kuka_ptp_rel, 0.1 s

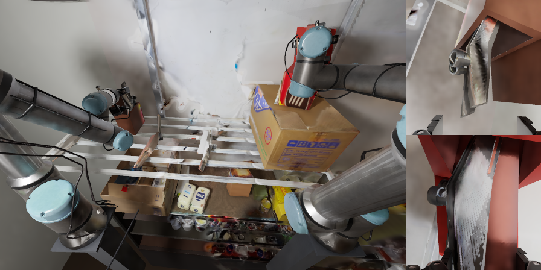R joints 93 -103 119 -184 -122 -5, 524 -438 527, 87 -47 -16, 44 88 -19, 72. L joints 57 -87 142 -211 -48 -29, 564 473 282, 93 21 -30, -28 94 -22, 87. Camera -253 2 679, 76 2 -65, 2 -100 -1

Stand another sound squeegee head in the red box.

R: PTP_REL {A1 -0.11, A2 0.02, A3 0.16, A4 -0.20, A5 0.11, A6 -0.02}
R: GRIP(31.0)
L: GRIP(87.4)
